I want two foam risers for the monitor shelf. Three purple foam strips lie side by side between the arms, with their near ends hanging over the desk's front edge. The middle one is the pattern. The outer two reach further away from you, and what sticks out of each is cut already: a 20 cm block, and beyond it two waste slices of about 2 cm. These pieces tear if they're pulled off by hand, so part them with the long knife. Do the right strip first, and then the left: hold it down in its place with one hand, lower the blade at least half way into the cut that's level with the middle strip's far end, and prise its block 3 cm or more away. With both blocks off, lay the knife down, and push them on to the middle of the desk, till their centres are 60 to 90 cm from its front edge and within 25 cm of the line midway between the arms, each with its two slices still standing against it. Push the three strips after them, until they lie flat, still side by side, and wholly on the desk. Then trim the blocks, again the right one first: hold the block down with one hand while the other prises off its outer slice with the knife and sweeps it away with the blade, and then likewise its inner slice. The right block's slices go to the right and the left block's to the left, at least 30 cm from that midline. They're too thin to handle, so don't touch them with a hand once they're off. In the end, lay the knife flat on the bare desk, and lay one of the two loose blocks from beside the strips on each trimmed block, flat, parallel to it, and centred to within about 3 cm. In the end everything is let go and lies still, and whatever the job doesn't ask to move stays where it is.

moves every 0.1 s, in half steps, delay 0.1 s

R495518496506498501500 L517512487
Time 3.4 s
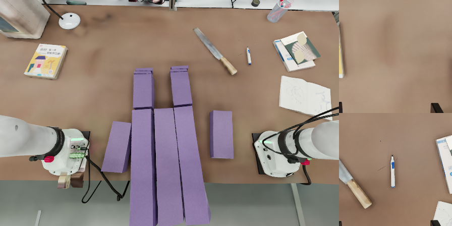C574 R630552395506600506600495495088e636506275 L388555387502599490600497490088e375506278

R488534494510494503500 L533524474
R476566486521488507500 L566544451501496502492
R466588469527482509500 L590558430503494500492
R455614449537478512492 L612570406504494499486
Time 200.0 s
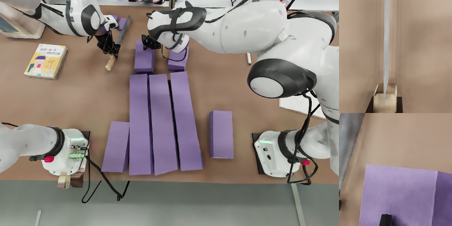C574 R466658397436574518577562516000e575565304 L418670392502600496599497483020e403525307

R498520494 L491486485503490500490e488482484
R498520494 L491486485503492500490
R498520494 L491486485503492500490
R498520494 L491486485503494500490
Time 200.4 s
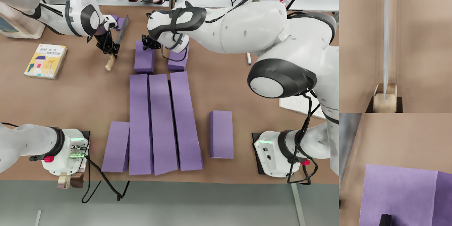C574 R466658397436574518577562516000e575565304 L417670392502600496599498486020e402525306

R498520494 L492486486
R498520494 L493486491
R498520494 L495490494
R498520494 L496494498
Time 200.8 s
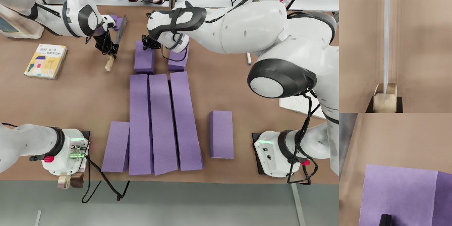C574 R466658397436574518577562516000e575565304 L417669390503600497599497488020e401524305

R498520494
R498520494 L498504504
R498520494 L501506504
R498520494 L501506504
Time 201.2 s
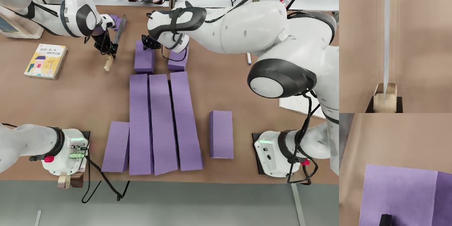C574 R466658397436574518577562516000e575565304 L416668390502600498599497488020e401523304

R498520494 L501506504
R498520494 L501506504
R498520494 L501506504
R498520494 L501506504
R498520494 L501506504
R498520494 L501504504
R498520494 L501504504
R498520494 L502502506
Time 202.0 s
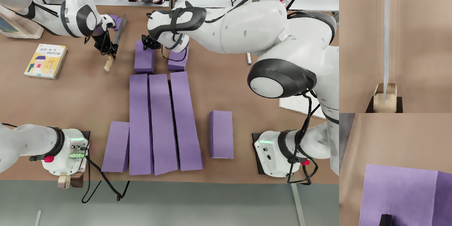C574 R466658397436574518577562516000e575565304 L416668390502600498599498487020e401523305

R498520494 L502502506
R498520494 L502500506
R498520494 L501500504
R498520494
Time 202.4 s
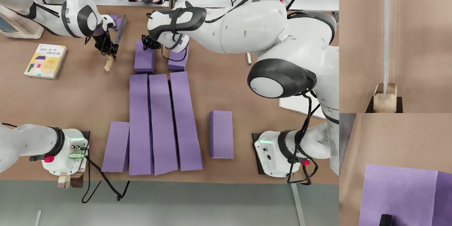C574 R466658397436574518577562516000e575565304 L416669390502600498599498487020e401523305

R498520494
R498520494
R498520494
R504502492 L514486495497498502490
R508486491 L527472492495498504490
R519462485 L529440492495500504490
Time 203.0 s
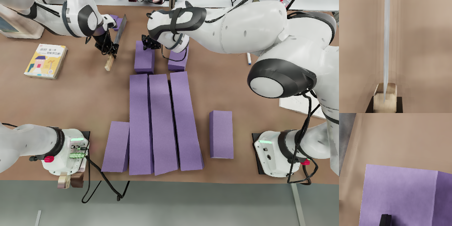C574 R466658397436574518577562516000e575564304 L417668391501600498599498488020e401523305

R528438481 L525412493
R538432461492496496500 L514386492
R543430441487494490500 L503370488
R554436403479488483500 L486392475498498497490
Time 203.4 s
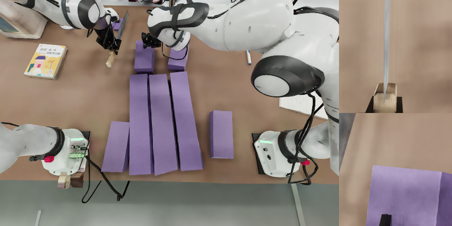C574 R467653396435574517576563515000e576559303 L422657392499600497599501488020e401520301

R564444374473486475500 L474420467498498494490
R570452352470484470500 L446456440496496488490
R573454342468484469500 L420484416494496482490
R564460354474486472500 L396496391492496476490
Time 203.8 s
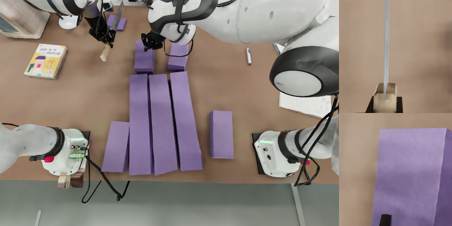C574 R471647380443582503581557514000e578548297 L417649389501600496600499491020e394515295

R556466370479490476500 L384498380496496468490
R544472370487498483500 L383492375496494462490
R532478361493502485500 L388488372499492460490
R516480344497506487500 L395486374501492459490
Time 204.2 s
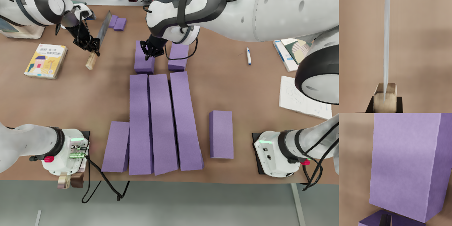C574 R472644362449586494585551512000e580539289 L397651375511599491599489495020e383510288

R503480331502508486500 L402484376503494458490
R498480324503508488500 L418490391503494462490
R497480326503510488500 L435494406505494464490
R499480332503510488500 L467516432504496466490
